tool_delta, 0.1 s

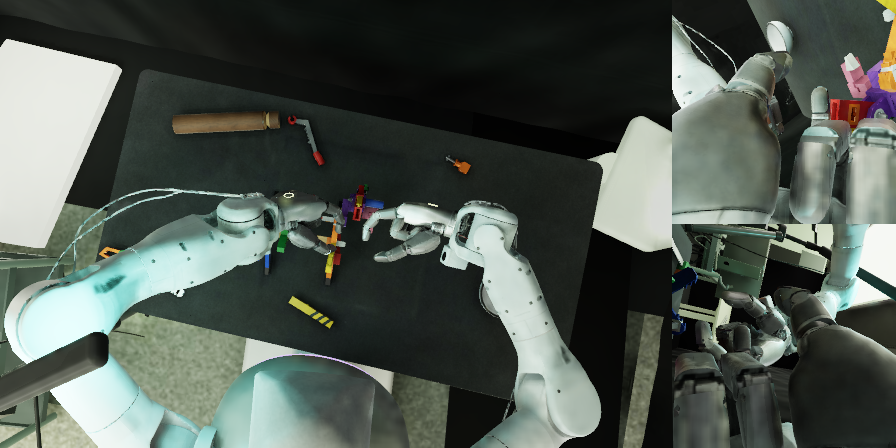R 70 1014 -1, -80 18 -57, 44 -47 -76, 37, tips -52 -73 200, -48 -118 200, -27 -79 96, -7 -82 91, 12 -87 82. L -7 1058 15, 49 70 -52, 28 44 85, 31, tips -52 74 195, -50 115 195, -26 78 96, -7 82 92, 11 86 82. Camera 1287, 0 100 4, 100 0 0

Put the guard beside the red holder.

R496505504497498501503t500500500i500501500m500500500r500500500 L502498502499500502503t500500500i500499500m500500500r500500500
